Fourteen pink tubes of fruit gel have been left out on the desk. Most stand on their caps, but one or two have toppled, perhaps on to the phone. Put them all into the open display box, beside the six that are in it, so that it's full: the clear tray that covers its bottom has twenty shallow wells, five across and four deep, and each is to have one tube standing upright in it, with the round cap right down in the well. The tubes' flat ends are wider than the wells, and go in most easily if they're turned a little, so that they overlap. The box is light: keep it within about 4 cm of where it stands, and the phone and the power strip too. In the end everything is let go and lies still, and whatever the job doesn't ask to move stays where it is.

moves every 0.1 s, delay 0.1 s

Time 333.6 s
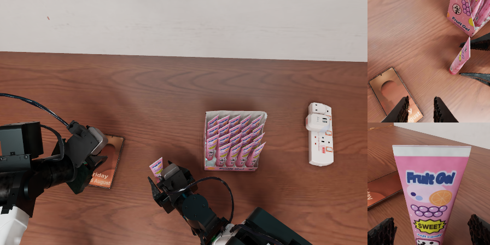C564 R486699315440524576578496563065 L457667314550571549570501428020

R501509499
R506507492
R512504485
R519496478 L509502502501501501500
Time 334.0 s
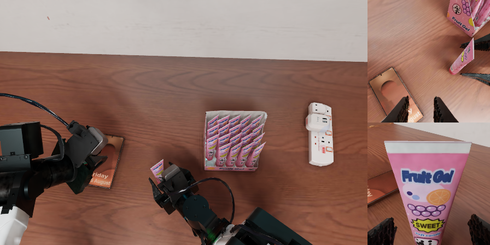C564 R488701314440526576577495563065 L457667314550571549570501428020

R520482475 L518504503502503502500
R524476477502502502500 L529507503504505503514
R529476482501503501500 L535510502504505503514
R532479487500505501500 L535510501504504503507
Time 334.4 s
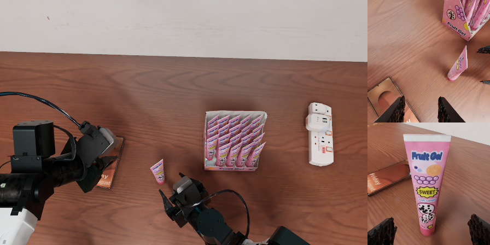C564 R495696305439526575577495564065 L464667315552569550565505424030

R534477491501506502500 L534509499504502502500
R537478494501507501500 L533508497504501501500
R539480495501508501500 L532507496504501501500
R527483497501506502500 L521507497
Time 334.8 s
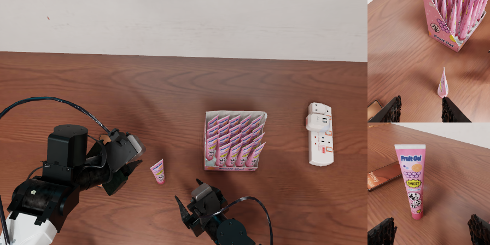C564 R506690300443527578580496560065 L477669314556566550558511420033

R527485496501506502500 L512513500498498502500
R532488493500506500500 L507518503496497502500
R538483491501507501500 L509523504495499503500
R526483494502505502500 L506523503495499503500
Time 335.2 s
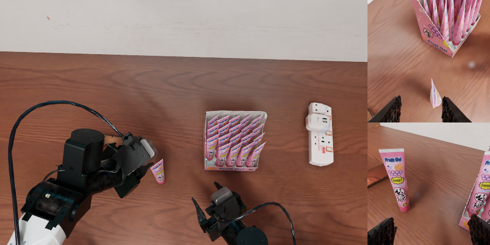C564 R517685298449527581584496554065 L482671313557566549558511419033

R525484494502505503500 L504521503495499503500
R529488492499506501500 L503519504495499503500
R534484491500508502500 L504521504495499503500
R523481495503505503500 L504517503496499503500
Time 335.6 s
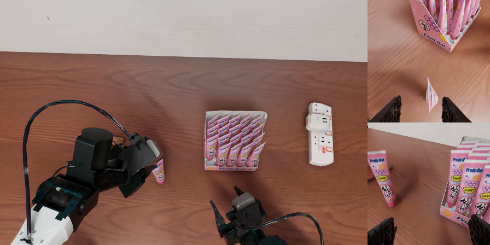C564 R528681294455527585588496547065 L483676314556569546557508418033

R521481501503506504500 L503511502
R521485504501507503500 L502508501
R521483505502507503500 L501507502
R516481505503506503500 L501507502
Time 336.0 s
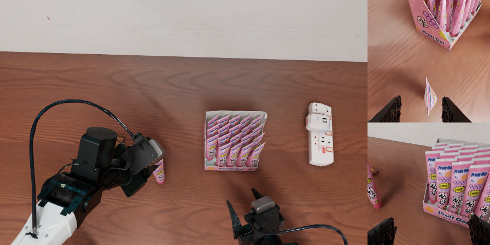C564 R537680294463525589592498539065 L484678314555571544557507418033

R513480504503504503500 L501507502
R507481502502502502500 L501507502
R505481503503502502500 L501506502
R504481504504502502500 L501505501
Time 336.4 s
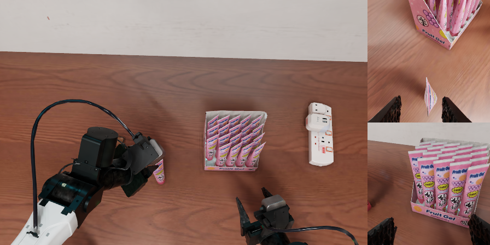C564 R542680295468526591594499533065 L484679314555571544557507418033

R506482506503503502500 L500503500
R506483507503503502500 L500502500
R506485507503502502500 L500502500
R505486507502502502500 L501502500
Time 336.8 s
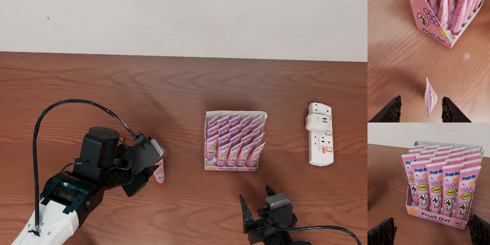C564 R544678296471524593595499530065 L484679315554572544557507418033

R502488504 L501502500
R499489502 L501502500
R499487502 L500502500
R499487502
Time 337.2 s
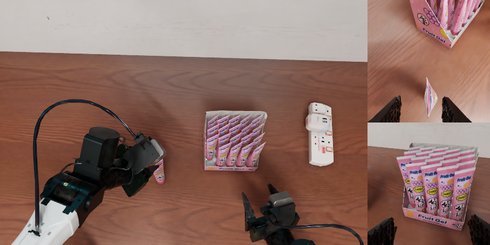C564 R545678297472524593596500528065 L484679315554572544557507418033

R499487502 L500502500
R499487502 L500502500
R499487502 L500502500
R499487502 L500502500
R499488502
R499492501
R500496500
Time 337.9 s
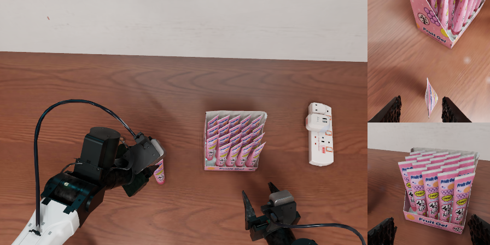C564 R545676297472523593596500529065 L484680315554572544558507419033

R500497500
R500497500
R500497500
R500497500
R500497500
R500497500
R500498500
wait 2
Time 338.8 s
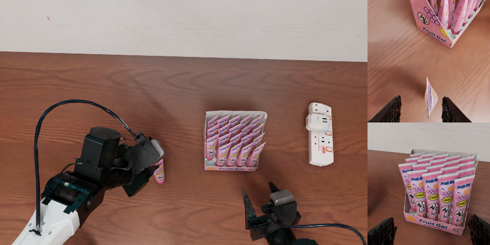C564 R545675297472522593596500529065 L484680315554572544558507419033

hold
L504506500499501500500
L507513501497502501500
L507520500494502502500
L505521500494502502500
L502516501495501502500
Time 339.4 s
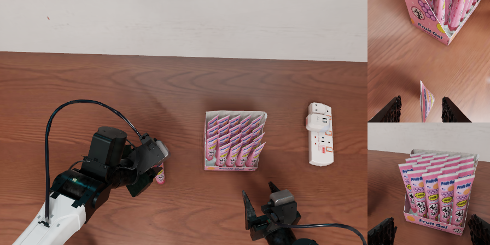C564 R545675297472522593596500529065 L486685315553575540556505417033

L501512500496500501500
L501506500
L501502500
hold
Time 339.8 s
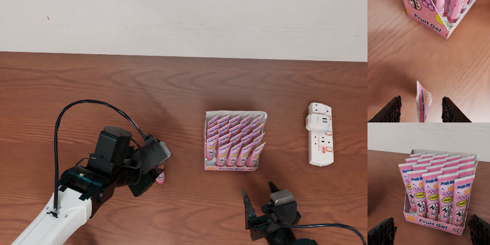C564 R545675297472522593596500529065 L486689315552577537556502417033

hold
L500500500500501500467
L500500500500501500467
L500500500500501500489
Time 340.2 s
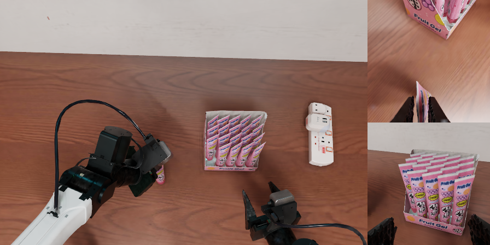C564 R545675297472522593596500529065 L487689315552577537556502417009

L500500500500500500494
L500500500500500500494
L500500500500500500494
L501491500
L501481500
L507466502
L514451506
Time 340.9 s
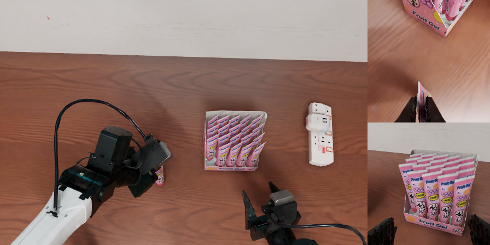C564 R545675297472522593596500529065 L486689313551579534556500417007

L517447512506500498494
L515453511505499498494
L508471507503499499494
L504481507503499499494
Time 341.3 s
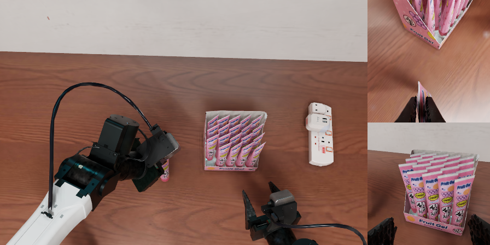C564 R545675297472522593596500529065 L491677314552578535554501416006

L501488505
L501488505
L501488504
L501488504
L501488504
L501487504
L501488504
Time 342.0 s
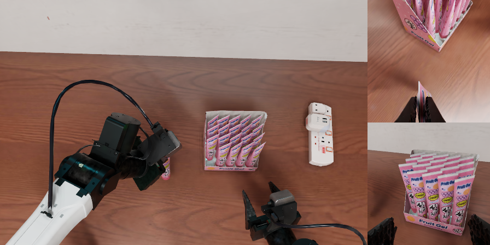C564 R545675297472522593596500529065 L491676315552578535555501416006

L501489504
L501490503
L501490503
L501490503
L501490503
L501490503
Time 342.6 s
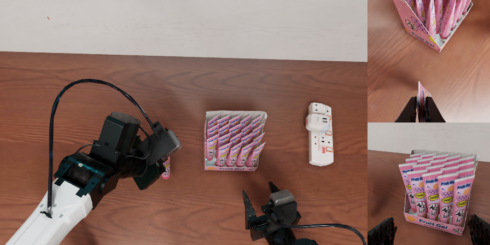C564 R545675297472522593596500529065 L491675315552578536555502416006

L501492503
L500495501
L500497500
L500498500
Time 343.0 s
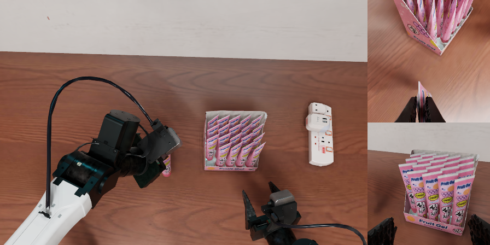C564 R545675297472522593596500529065 L492673316552577537555502417006

L500498500
L500498500
L500498500
L500498500
L500498500
L500498500
L506493502501501499494
L513489503502503499495
L527482507503505498495
L536481510502507498495
L539486514502508497494
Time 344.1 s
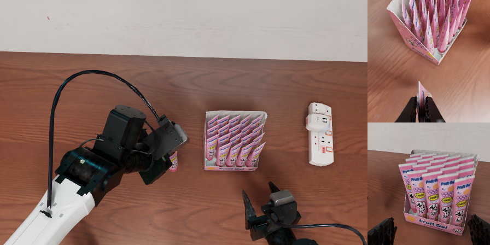C564 R545675297472522593596500529065 L498667317555574537552504414006

L537490517503509497495
L527497513502507498494
L527502511501505498495
L527505509501504498495
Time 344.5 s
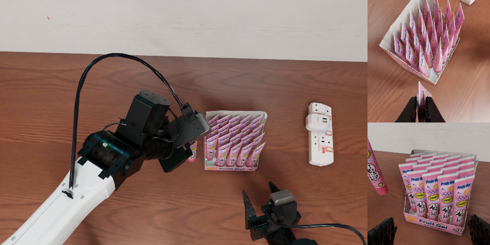C564 R545675297472522593596500529065 L508664321559573535546505411006

L523506508500503498495
L516512505
L511513504
L510514503
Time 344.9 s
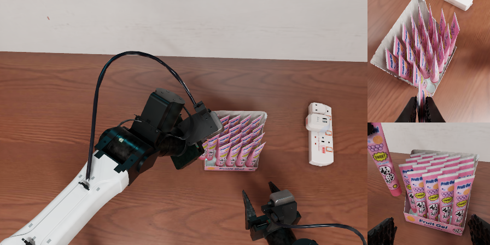C564 R545675297472522593596500529065 L515665323561571534543506410006

L507517501
L505521501
L503523500498499502495
L503525499497499502495
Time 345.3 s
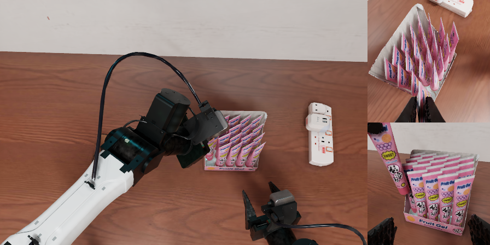C564 R545675297472522593596500529065 L518665324563569535543507410006

L502527498496500503495
L501526498496500503495
L499523498497500503495
L499521497497500502495
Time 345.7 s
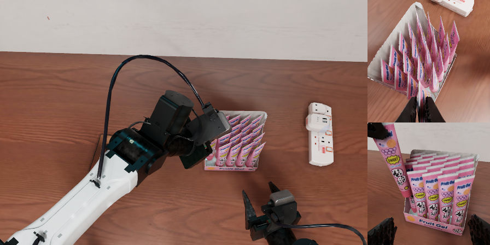C564 R545675297472522593596500529065 L519667324563569535543507410006

L498519497497500502495
L498519497497500502495
L499518497497500502495
L498518497497500502495
L499518497497500502495
L498518497497500502495
L498518497497500502495
L498518497497500502495
L498518497497500502495
L498518498497500502495
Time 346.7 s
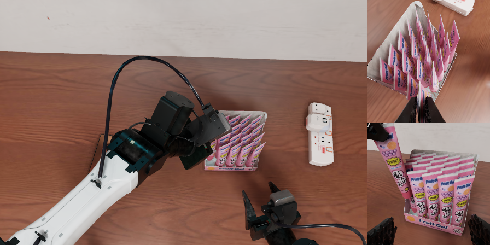C564 R545675297472522593596500529065 L519668324563570535543506410006

L499514498
L500509499
L500506499
L500506499
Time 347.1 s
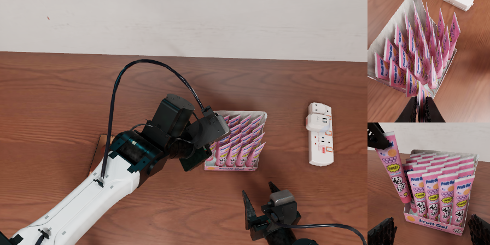C564 R545675297472522593596500529065 L519671324562571534543505410006

L500506499
L500505500
L500503500
hold
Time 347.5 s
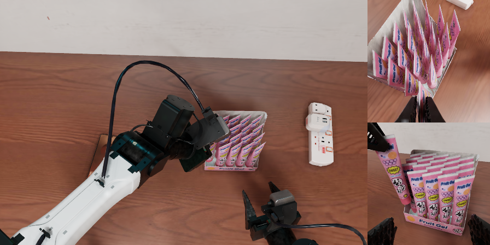C564 R545675297472522593596500529065 L519672324562571533543505410006

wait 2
L501502501
L502503501
L503504501
L504505501
L504505501
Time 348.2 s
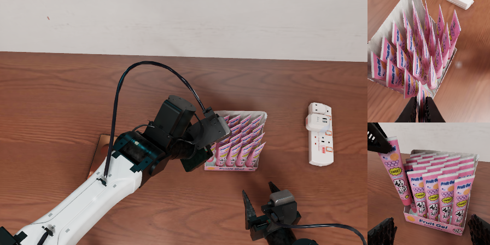C564 R545675297472522593596500529065 L520672324562571533543505410006

L503506502
L502507502
L501509502499500501495
L501510502
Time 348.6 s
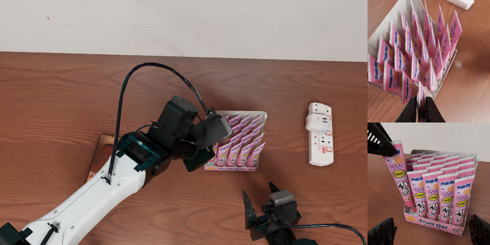C564 R545675297472522593596500529065 L521674324562571533543505410006

L501510502498500502495
L500506501
L500505502
L501504502
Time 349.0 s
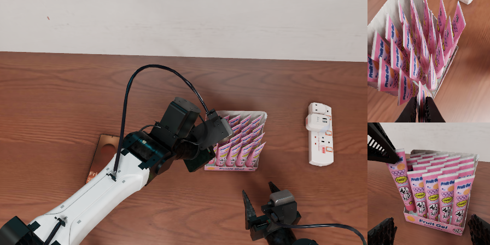C564 R545675297472522593596500529065 L521678325561573532543504410006

L501505502499501501495
L501507502
L501507502
L501505502499500501495
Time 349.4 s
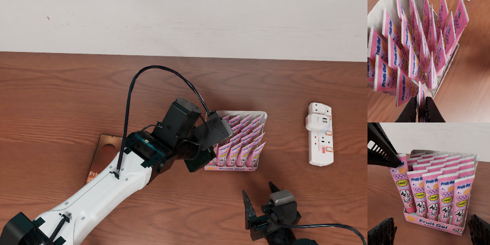C564 R545675297472522593596500529065 L521680325560574531543503410006

L501506501
L502508501
L502506501499501501495
L501508501
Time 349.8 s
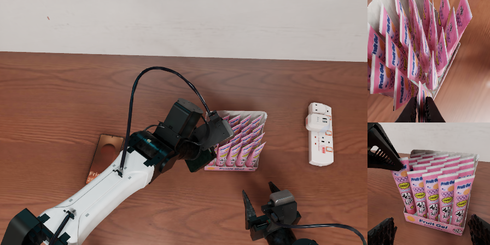C564 R545675297472522593596500529065 L522682326559575530543503410006

L501508502
L501506502499500501495
L501507502
L501508502499500501495
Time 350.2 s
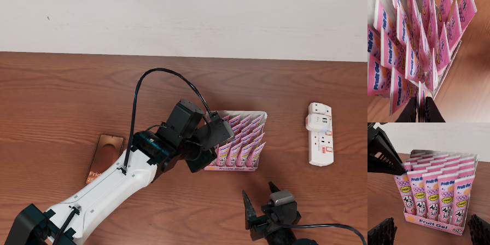C564 R545675297472522593596500529065 L522685326559576529543502410006

L501507502
L501507501499501501495
L501508501
L500508501498501501495
